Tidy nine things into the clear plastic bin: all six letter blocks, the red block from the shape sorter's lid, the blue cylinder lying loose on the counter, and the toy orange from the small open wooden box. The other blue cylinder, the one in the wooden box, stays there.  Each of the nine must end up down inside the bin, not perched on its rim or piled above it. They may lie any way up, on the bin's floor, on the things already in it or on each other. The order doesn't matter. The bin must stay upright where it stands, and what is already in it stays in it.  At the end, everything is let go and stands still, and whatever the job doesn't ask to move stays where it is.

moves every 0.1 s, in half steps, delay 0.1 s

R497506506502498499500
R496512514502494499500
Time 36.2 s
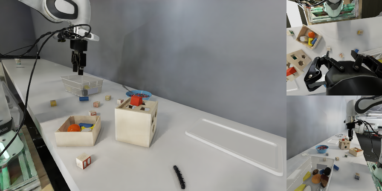C518 R419534425488599493437498577087e339447352

R490530535508482498500
R484546554513472495500
R478558567518462495500
R475564571521454493500
R476562568522450495500
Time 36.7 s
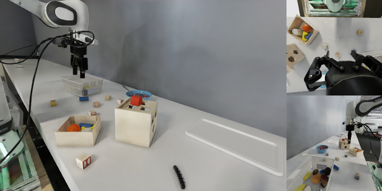C518 R417542434492600498425495565087e341447351

R479558564524450494500
R481554561524448494500
R482552558524448494500
R481550556525448495500
R481550556525448495500
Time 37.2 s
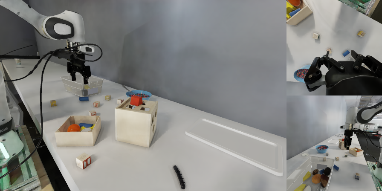C518 R412552445496599510407492537087e345446351

R484550557527450494500
R484550557526450493500
R485552559524448494500
R483554560524448494500
R485558563524450494500
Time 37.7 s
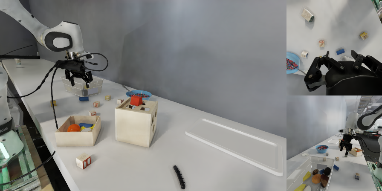C518 R409560455495597522401493507087e352445352

R486558561521454493500
R493546545515466494500
R496540539511474496500
R500534537510478497500
R501530534510480497500
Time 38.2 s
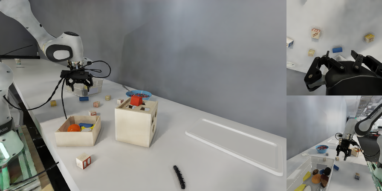C518 R405570464490594532402496481087e361443360

R502526533509484495500
R506520531507486496500
R508516527504490495500
R510512526504492495500
R509512525505492497500
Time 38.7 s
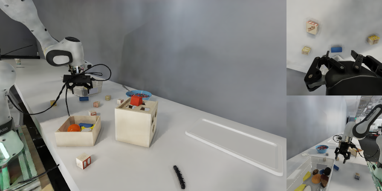C518 R403574468489593534404498473087e365443366

R509512525505492497500
R510512522503494498500
R512508518
R513504516
R514500513
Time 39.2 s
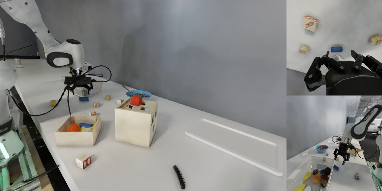C518 R402576469488593535404498470087e366443369

R513500511
R509500509
R506500506
hold
hold
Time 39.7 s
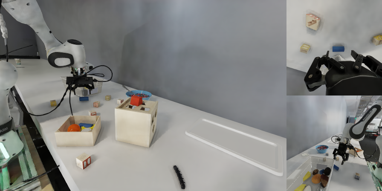C518 R404576471488593535405499470087e367443371

hold
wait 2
R500516512500504500500
R501534527500508500500
R501550534499506498500
R504562537
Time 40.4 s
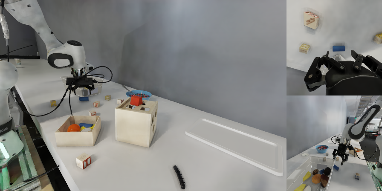C518 R403578473489592537404499473087e367443376

R506560531
R508556527
R509540520496500497460
R510526513499500498460
R507514508500500500460
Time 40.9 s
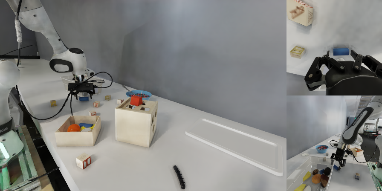C518 R403587478490593536404500473074e367445389

R504506503500500500460
R501502497500500500460
R497502490498500501460
R496484477498500501460
R494466464498500501460
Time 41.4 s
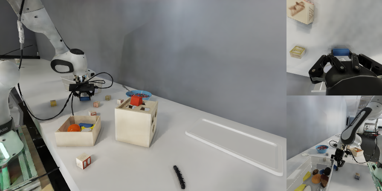C518 R404587478490593536404500473058e367445390

R498426451
R498390444
R494398453505502504490
R486422462507502505490
R479456470506502506490
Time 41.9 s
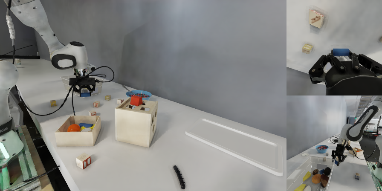C518 R408575474492593536404502473058e368443376

R476482477
R478494480
R484496484
R488494486
R492492490
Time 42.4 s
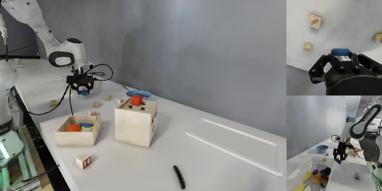C518 R405574471490593536404500473058e367443369

R497492495
R499494498
hold
hold
R501504502
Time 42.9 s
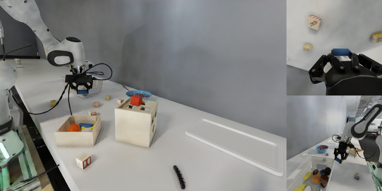C518 R404573471490592537404500473058e366443367

R501504502
R501504502
R501504502
R501504502
R501504502
R501504502
R501504502
R501504502
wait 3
R502500503
R502498503
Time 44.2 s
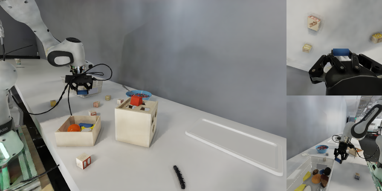C518 R404573470490593536404500473058e366443367

R502498503
R501478506
R499458507
R497430511500504500490
R494406510
R482382529497518502490
R470366549495528503490
R462392563492540502490
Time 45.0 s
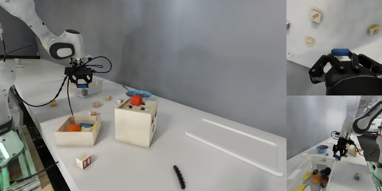C518 R403561476491593535403500477058e363443363

R458426569490546503490
R464468568488552502490
R471496567486554503490
R477514570483556503490
R481524572483556503490
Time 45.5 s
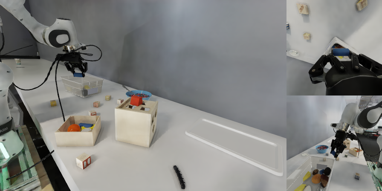C518 R392549491501595532400498509058e357443367

R481532577484558504490
R481536581486558503490
R481540581486556503490
R480544584486552503490
R493532561489536501490
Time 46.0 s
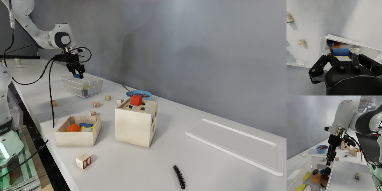C518 R384556504508597523409498542058e359444383

R495536560489532501490
R495540560491532500490
R498530547493524499490
R492538552494520501490
R489544554494518501490
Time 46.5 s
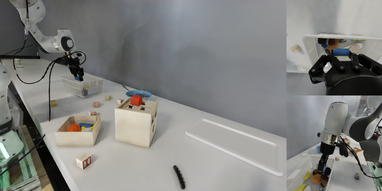C518 R381563515510598518417498556058e364447398

R487556555495514498490
R486560553495510498490
R491550542495506498490
R498546533
R504538528
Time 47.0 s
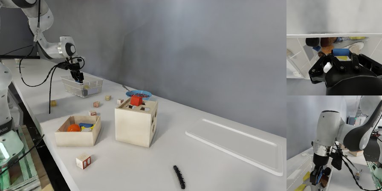C518 R377572522511598515420499560058e367452408

R505534522
R506528519
R506522515
R508518510
R509514504
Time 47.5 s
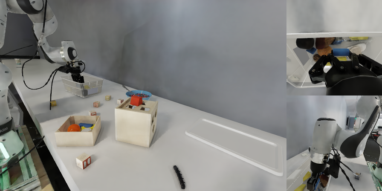C518 R376580525510598514421500561058e369456414

R510514501
R509514500
R508514498
R510508497
R510504497
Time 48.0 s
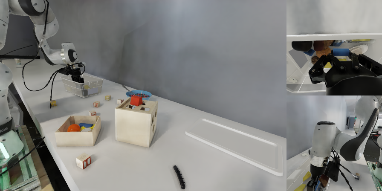C518 R376582525510598514421500561058e369457415

R510500497
R510496497
R510496497503502496514
R510496497503502496511
R509496495501500497511
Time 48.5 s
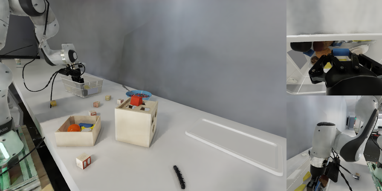C518 R376583525511598514421500561060e369457416

R505498493502500499506
R503498494
R501496493
R501494493
R500494496
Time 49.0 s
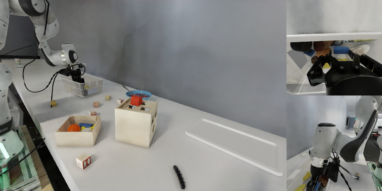C518 R377583525511598515421500561069e369457416

R500494496
R501496497
hold
hold
hold
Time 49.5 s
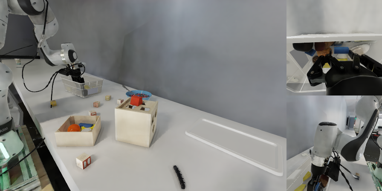C518 R377582524512598515421500561069e368456414

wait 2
R502482499
R503462496
R509418475
R516382450
R525370413
R532372384495500503500
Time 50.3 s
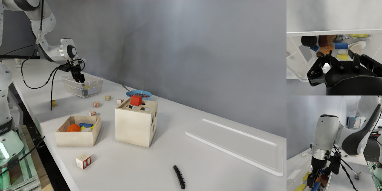C518 R379572523512598517422499562069e367452408

R531402375495502503500
R528430377495504503500
R523456384496504505500
R522470392496506505500
R526478394494506506500
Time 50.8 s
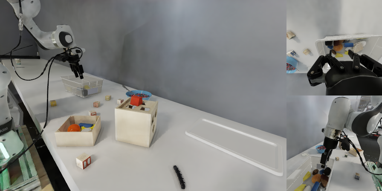C518 R386556504513598515424500565069e360444387

R527480396496508505500
R527482396497508506500
R527484396497508506500
R527488396497510506500
R526490399497510506500
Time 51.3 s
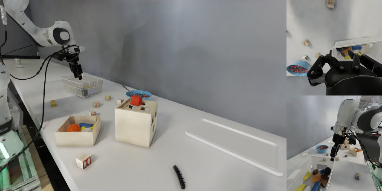C518 R393553485512598513430500571069e355443371

R526492399497510506500
R524494400497510506500
R525494401497512506500
R525494401497512506500
R525494401498512508500
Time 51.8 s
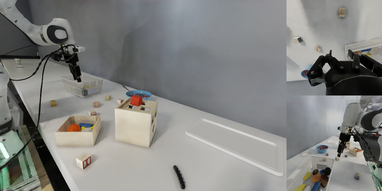C518 R399553467511599509437500578069e350444359

R526496403498512508500
R526496403498512508500
R526496403499514507500
R527496405499514507500
R527494405498514505500
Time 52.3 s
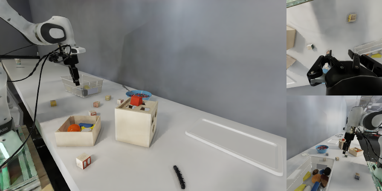C518 R405554449509599507446499584069e344447348

R529494404498512505500
R531494403498512505500
R532494402497512504500
R534494401497512504500
R536494400497512502500
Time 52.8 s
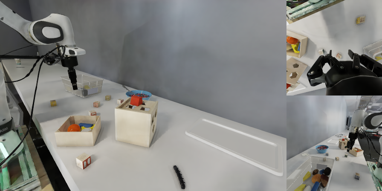C518 R410555434506600506455497589069e337451340

R537494402495512503500
R537496402495512503500
R537496402496512505500
R536496400497512504500
R536496400497510504500
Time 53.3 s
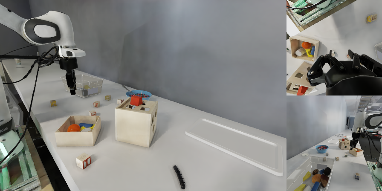C518 R417556415504600504465498594069e328456337

R536496400497510504500
R536498400497510504500
R536500400496510505500
R536502400495510503500
R534506401495508503500
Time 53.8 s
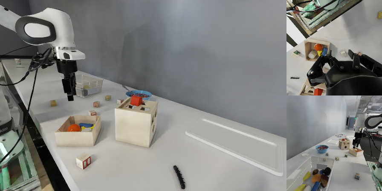C518 R423557398503600503474498596069e322458338

R533508404496506505500
R533514406496506505500
R532518414497506504500
R527516433497504504500e516482521
R528520443e524478519
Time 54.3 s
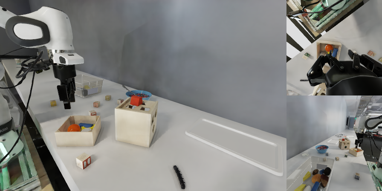C518 R427560384501600502480498598069e320458340

R527522453
R526524456497500502500
R524522457
R523518460
R521516463
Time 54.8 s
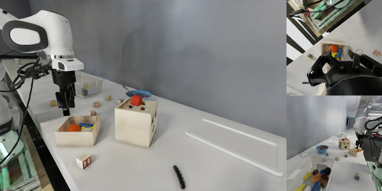C518 R429564378501600502481498598069e322457341

R520514466
R521514468496500500500
R519514469
R519514469
R517510472
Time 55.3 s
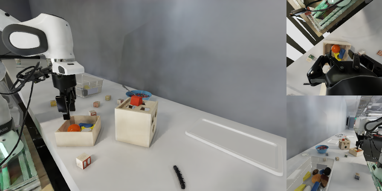C518 R430566376501600502482498598069e323456343

R516506475e521486509
R515502478e518488508
R514500481
R514498483
R513498486
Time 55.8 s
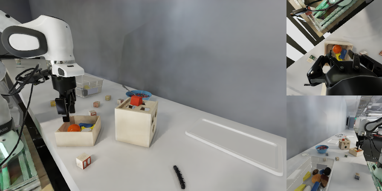C518 R431567375501600501482499598069e324455343

R513498486
R511498487
R509498488
R507498492
R503498496
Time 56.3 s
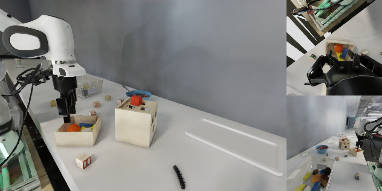C518 R432567373501600500481500598069e325454344

hold
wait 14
R497502502
R496502500
hold
hold
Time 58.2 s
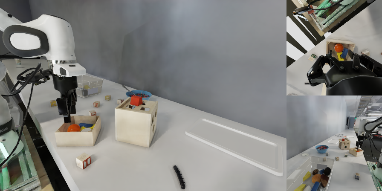C518 R432567373501600500481500598069e326454344

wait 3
R504504503499492503500
R507508505499480503500
R509516509499472503500
R513524511499466503500
R514546508501474502500
R516566505500484500500
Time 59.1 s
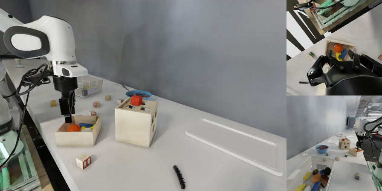C518 R432568374500600501468499595069e328453344

R513580499498490501500
R511584499498494501500
R511574499497494502500
R512562498497494502500
R512540498
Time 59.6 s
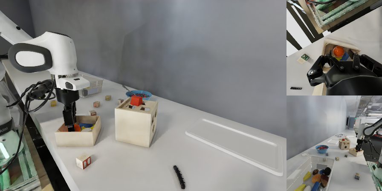C518 R432580375500600501466499594069e337449346

R511526496e544490501
R510516497e528496493
R511508499
R512506500499498498460
R512504500499500498460
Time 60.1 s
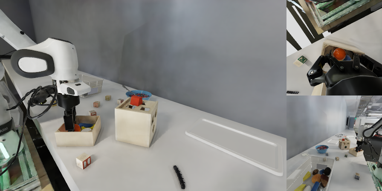C518 R432583374499600501464499593067e341448347

R513504499498500497460
R513504499498500497460
R512504500499500498460
R507504501500500500460
R506504499500500500460
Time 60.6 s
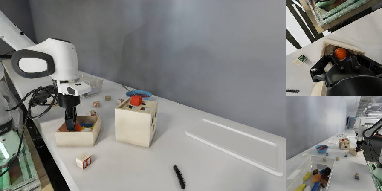C518 R433583374500600501464499593050e341448347

R503504498
R503504498
R501504497
R499504498
R496484497
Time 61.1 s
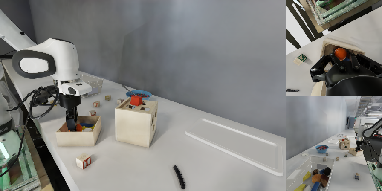C518 R434583375500600501464499593050e341448346

R494464497
R494416497
R496370500
R496382505
R490412508505502497490
R482452508506502499490
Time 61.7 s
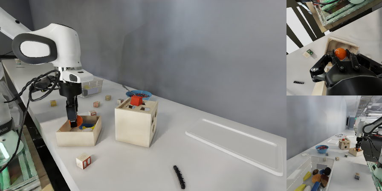C518 R436569373501600498464502593050e334451342

R479476507
R481486506
R481490506
R484490504
R489492501
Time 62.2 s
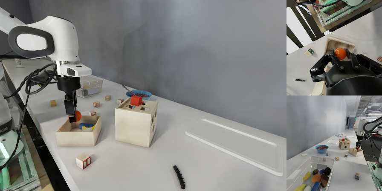C518 R434567374500600499465500593050e330454340

R493496499
R496498500
hold
hold
hold
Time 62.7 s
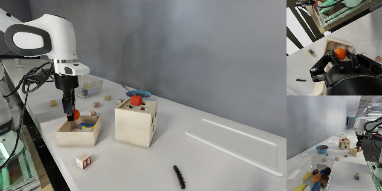C518 R433566374500600500465500594050e327455340

hold
hold
R497494515
R494486531498498501490
R487476555498496501490
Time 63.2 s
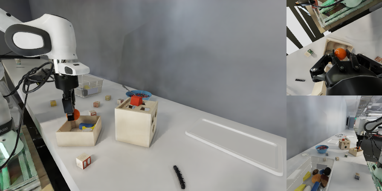C518 R432566375500600500464499593050e327455340

R482468574
R479464590500496500490
R477462595499496498490
R477464595499496498490
R477466595499496498490
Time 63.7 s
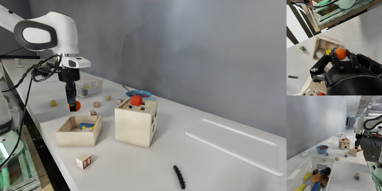C518 R428561390500600500459500591050e328456338

R479470594500496500490
R479472594500496500490
R480474596498494501490
R480478596498494501490
R481480598497494502490
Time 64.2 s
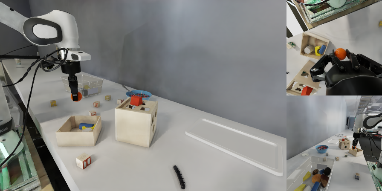C518 R423557406501600502454499589049e331455336

R482484599497494502490
R483486601497494502490
R486488602497494502490
R488488605496494500490
R490488609496492500490
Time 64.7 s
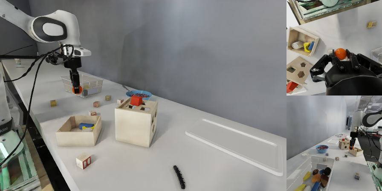C518 R417554422500600502447499585049e338452338

R489490612497492499490
R489490612498492501490
R487492612498492501490
R487490612497494499490
R486490615497494499490
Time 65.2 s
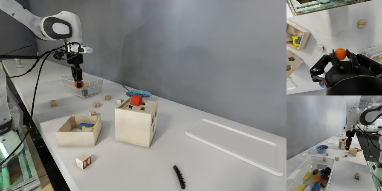C518 R412551440500600501440499580049e347447347

R486492615497492499490
R484492616498492501490
R484494616498492501490
R485494618497494499490
R485494618499494498490
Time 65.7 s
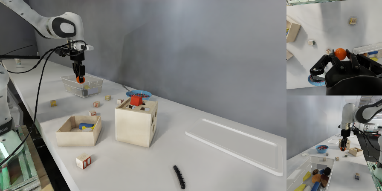C518 R408549458499600501433499574049e353444358

R484496619499494498490
R482498620500494500490
R482502620498494501490
R482506620497494499490
R482512620497494499490
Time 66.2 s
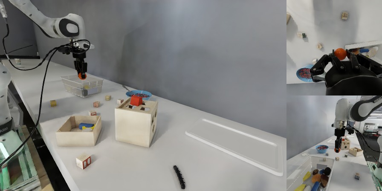C518 R404547474500600501428499570049e358443369

R479514619497494499490
R478520617498496501490
R478524617500496500490
R480530616499496498490
R480534616499496498490
